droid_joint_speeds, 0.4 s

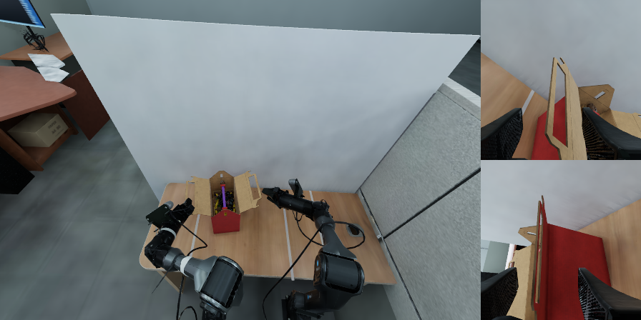R joints -10 89 -52 82 58 -42, 366 -23 216, 52 78 -35, 7 -45 -89, 55. L joints 66 74 -38 -82 65 73, 276 319 224, 95 -4 -32, 18 -75 64, 56. Camera -120 79 924, 69 3 -72, 8 -100 3

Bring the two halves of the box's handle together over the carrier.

[0.00, 0.01, 0.00, 0.01, 0.00, 0.02, 0.43, 0.00, -0.01, 0.00, 0.00, -0.01, 0.00, 0.43]
